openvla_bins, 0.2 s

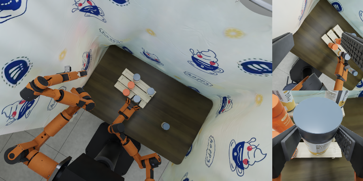R 6 63 1341, 47 -53 70, 78 62 -5, 50. L -311 -89 1001, 14 -18 97, 97 -17 -17, 73. Camera 1520, 0 -10 -100

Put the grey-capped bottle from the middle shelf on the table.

131 129 129 128 128 128 134 128 128 128 128 128 128 255
